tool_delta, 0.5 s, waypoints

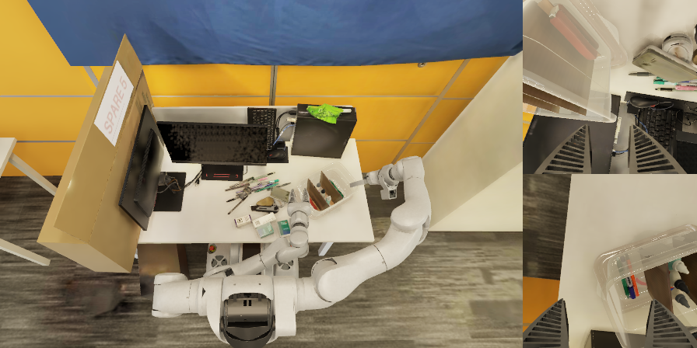R 493 1300 684, -23 92 30, -96 -16 -24, 103. L 192 1319 649, 10 43 90, -98 18 2, 48. Camera 1473, 1 87 49, 100 -1 0

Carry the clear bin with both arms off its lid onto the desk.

R503495502500500499501 L499495504500500500499
